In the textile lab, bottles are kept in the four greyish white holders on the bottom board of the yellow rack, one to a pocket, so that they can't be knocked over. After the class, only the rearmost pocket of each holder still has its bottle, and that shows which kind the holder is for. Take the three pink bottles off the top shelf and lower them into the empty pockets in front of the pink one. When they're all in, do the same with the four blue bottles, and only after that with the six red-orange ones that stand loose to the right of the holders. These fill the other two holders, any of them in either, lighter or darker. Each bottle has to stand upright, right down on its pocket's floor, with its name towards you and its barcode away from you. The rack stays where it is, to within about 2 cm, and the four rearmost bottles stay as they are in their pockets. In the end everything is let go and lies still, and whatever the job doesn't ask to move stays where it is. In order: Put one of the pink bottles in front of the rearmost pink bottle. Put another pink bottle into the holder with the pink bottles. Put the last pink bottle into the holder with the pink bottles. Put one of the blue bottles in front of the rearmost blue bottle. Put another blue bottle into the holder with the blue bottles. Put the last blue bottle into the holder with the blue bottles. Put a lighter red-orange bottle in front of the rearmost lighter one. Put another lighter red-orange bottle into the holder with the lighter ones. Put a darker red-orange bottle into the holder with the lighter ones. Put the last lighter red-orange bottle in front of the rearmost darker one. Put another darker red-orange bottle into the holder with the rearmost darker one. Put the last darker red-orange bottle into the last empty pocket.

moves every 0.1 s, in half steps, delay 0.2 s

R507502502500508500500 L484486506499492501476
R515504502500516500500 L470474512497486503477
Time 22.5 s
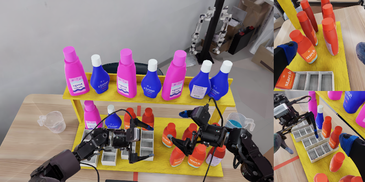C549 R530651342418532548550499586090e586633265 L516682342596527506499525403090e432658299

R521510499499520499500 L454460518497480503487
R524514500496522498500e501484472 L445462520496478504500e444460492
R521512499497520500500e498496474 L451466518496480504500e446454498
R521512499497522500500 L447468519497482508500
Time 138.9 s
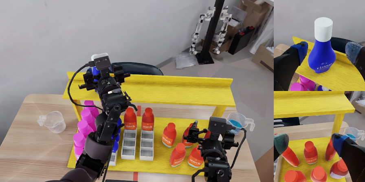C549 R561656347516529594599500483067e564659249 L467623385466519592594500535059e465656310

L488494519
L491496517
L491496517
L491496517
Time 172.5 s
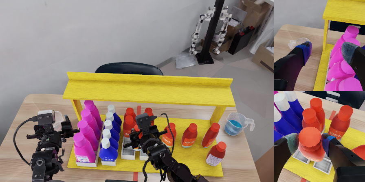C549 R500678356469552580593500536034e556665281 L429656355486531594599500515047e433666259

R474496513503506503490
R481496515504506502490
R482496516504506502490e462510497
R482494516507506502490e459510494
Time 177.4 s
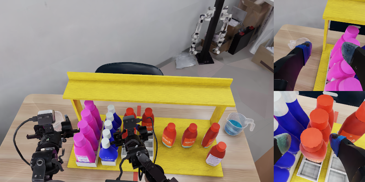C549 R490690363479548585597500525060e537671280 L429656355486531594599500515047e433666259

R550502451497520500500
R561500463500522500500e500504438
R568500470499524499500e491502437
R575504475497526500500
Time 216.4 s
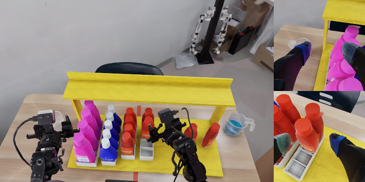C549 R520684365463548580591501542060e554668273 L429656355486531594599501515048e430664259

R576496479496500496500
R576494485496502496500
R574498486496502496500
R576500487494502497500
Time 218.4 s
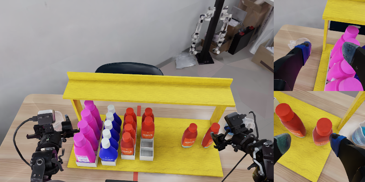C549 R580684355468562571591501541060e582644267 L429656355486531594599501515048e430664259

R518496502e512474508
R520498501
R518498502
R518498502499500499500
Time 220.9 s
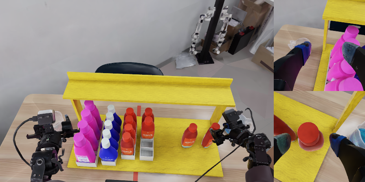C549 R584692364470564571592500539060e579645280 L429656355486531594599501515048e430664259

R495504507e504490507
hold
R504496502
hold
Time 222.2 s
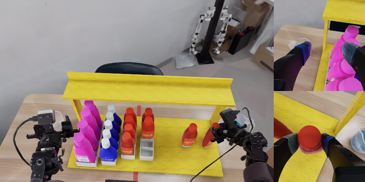C549 R582694365469564571592500540033e579644282 L429656355486531594599501515048e430664259

R500490500
R500480500
R489472488501506501490
R478466477504512502490
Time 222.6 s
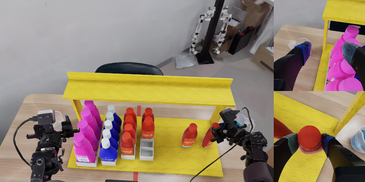C549 R582694365470565570592500540032e579644282 L429656355486531594599501515048e430664259

R463462463504514502490
R458466454500514500490
R448466455500514500490
R445464461501516499490
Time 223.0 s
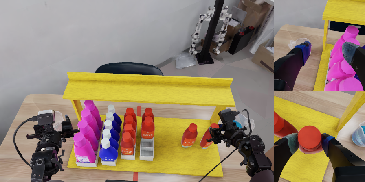C549 R578688360477564573595500530032e583639272 L429656355486531594599501515048e430664259

R439464469503514500490
R436468475503514500490
R431470485503514500490
R427472491503514500490
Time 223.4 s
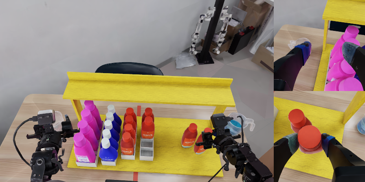C549 R568683353487565575599500517032e587630266 L429656355486531594599501515048e430664259

R423472503504514502490
R420470511507512502490
R420472517508510503490
R421474518508510503490
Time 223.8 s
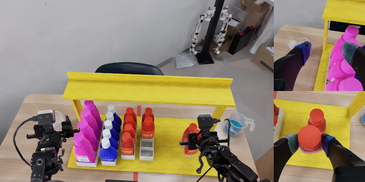C549 R555680350497567574600499505032e585635268 L429656355486531594599501515048e430664259

R423476522507512502490
R421478524507512502490e397622527
R421482524510514507490
R423492520505514506490
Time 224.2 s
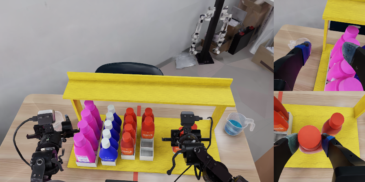C549 R544679351504567574600497498032e578649274 L429656355486531594599501515048e430664259

R427496521503514503490
R425492525504512504490
R454492518506508503490
R461494517504508502490e430518504
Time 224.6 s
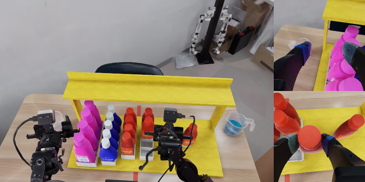C549 R530678355511566575599498487032e557665279 L429656355486531594599501515048e430664259

R467498517504510499490e428516501
R458502514503508503490
R476502509
R485502511504504499490
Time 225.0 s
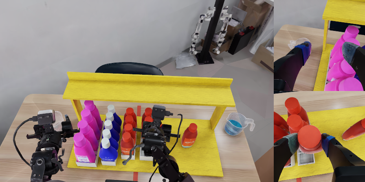C549 R519678358515565575598500481032e542669282 L429656355486531594599501515048e430664259

R487498515504506499490e448506491
R484496515504506499490e441504489
R486500508503506503490
R490504507
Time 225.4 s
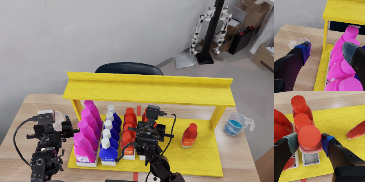C549 R515680360517565574598499479032e535670282 L429656355486531594599501515048e430664259

R494500508503504497490
R493498510503506497490
R494494511504504499490e477498499
R495490510507502499490e482498498
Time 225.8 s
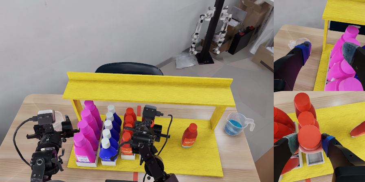C549 R513682360518566573597500476032e530670281 L429656355486531594599501515048e430664259

R503490506504502499490
R507496502
R506496503
R505494506
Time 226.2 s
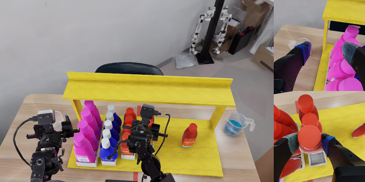C549 R511681361518565574597500476032e527670281 L429656355486531594599501515048e430664259

R504494504
R501496501
hold
hold
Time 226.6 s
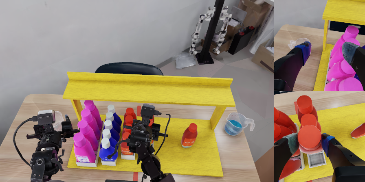C549 R511681361519565574597499475032e527670281 L429656355486531594599501515048e430664259

hold
R500502500503502500490
R499508499
R499524496
R497536494
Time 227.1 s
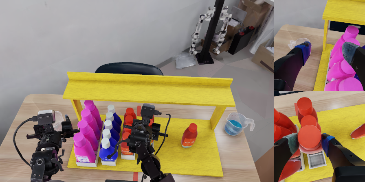C549 R512680362520563575597500475032e527670281 L429656355486531594599501515048e430664259

R497538494
R499534496
R500526497
R501522499e492502486
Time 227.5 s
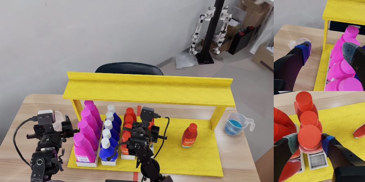C549 R511685362519563575597501474032e527670279 L429656355486531594599501515048e430664259

R501522499e489502485
R500522497
R500520497
R500516497
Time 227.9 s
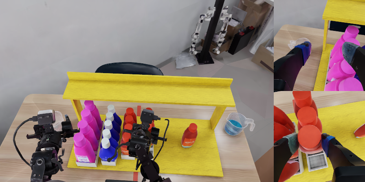C549 R511689362520563575597500474032e526671278 L429656355486531594599501515048e430664259

R499512496
R500506497
R500506497
R499506499
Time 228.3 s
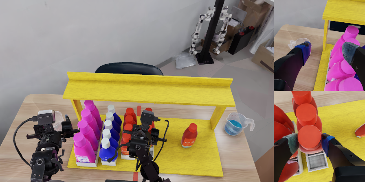C549 R511690362520563575597500474032e526671277 L429656355486531594599501515048e430664259

R499506499
R500504497
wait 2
R500500500500500500516
R499500499500500500516
R499500499500500500514
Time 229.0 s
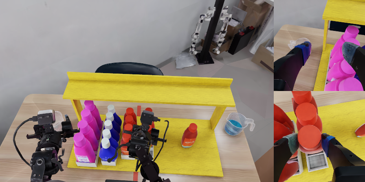C549 R511691362520564575597500474033e526671277 L429656355486531594599501515048e430664259

R500504497
R499504499
hold
hold
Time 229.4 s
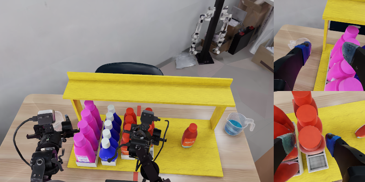C549 R511690362520563575597500474047e526671277 L429656355486531594599501515048e430664259

R498498483500492500500
R497494467500484500500
R506496454499480501500
R515500445497480500500
R535504446500482500500
R546508449501484499500
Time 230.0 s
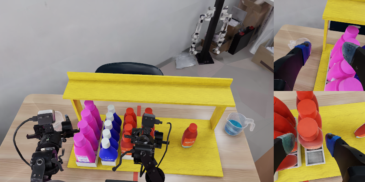C549 R512688358513562577598501482047e529672273 L429656355486531594599501515048e430664259

R562506459503486497500
R568504467504484499500
R575502475506484497500
R576504479506484497500e560472447
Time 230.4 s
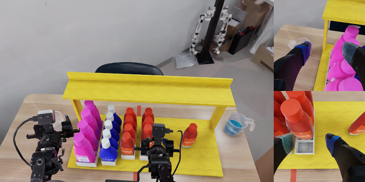C549 R520689348502561579600501497047e542671261 L429656355486531594599501515048e430664259

R576504485507482499500e556468454
R577504486507482499500
R580504492506484497500
R579506497506484497500
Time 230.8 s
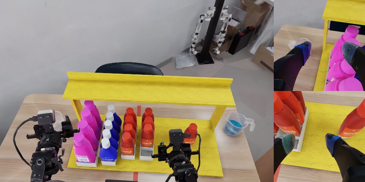C549 R533688345490556582599502510047e554666252 L429656355486531594599501515048e430664259

R579504506506484497500
R579504509504486499500
R552502506503492500500
R544502509501494499500
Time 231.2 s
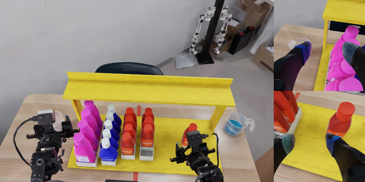C549 R547689345479552583597501524047e564659249 L429656355486531594599501515048e430664259

R538502511501490501500
R547500516503494500500
R532494514
R522494515503498500500
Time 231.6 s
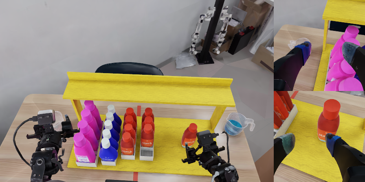C549 R555690346474551582595501530047e568656251 L429656355486531594599501515048e430664259

R519494515503496500500
R521494516
R517496512501496501500
R514496512
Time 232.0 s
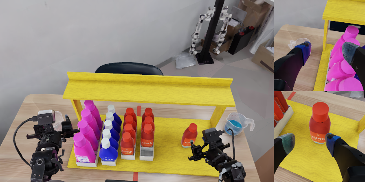C549 R560690349473551582595500532047e570656253 L429656355486531594599501515048e430664259

R515498511503498500500
R512496510
R511498509501496501500e517486512
R505498506e514488509
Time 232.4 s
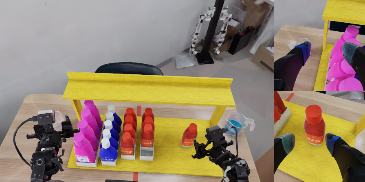C549 R563689350471549582594500533047e571655255 L429656355486531594599501515048e430664259

hold
hold
hold
R489506524500500500513
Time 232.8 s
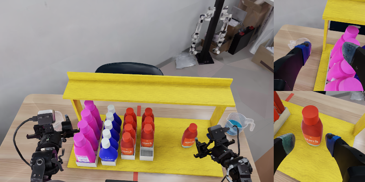C549 R564689351470549582594500535047e573654257 L429656355486531594599501515048e430664259

R481512542500500500513
R481510542501500501508
R489508535
R492508529
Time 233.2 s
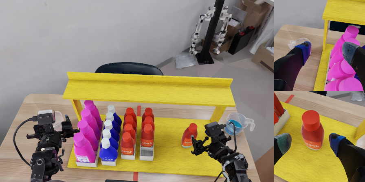C549 R562690355469549582594500535059e572655260 L429656355486531594599501515048e430664259

R492506527
R491506522
R492506518
R494506514e504498516
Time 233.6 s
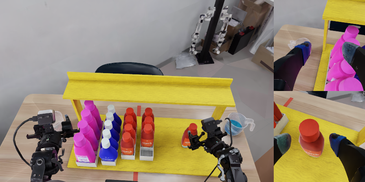C549 R561691361469548582594501535059e570658266 L429656355486531594599501515048e430664259

R494506514e505496514
R495506513
R497502514
R500500508
